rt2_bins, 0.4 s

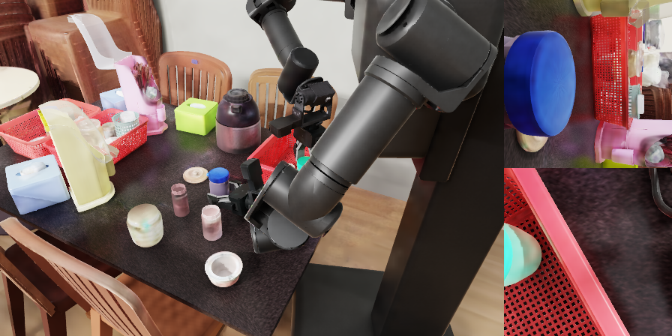R 133 -118 113, 0 0 -100, 64 -77 0, 59. L 381 -41 42, 85 -49 -21, -50 -87 0, 69. Camera 169 759 700, 12 -81 -57, -99 -14 0

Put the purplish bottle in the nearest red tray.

0 128 128 122 128 128 128 135 128 128 128 128 128 128 151
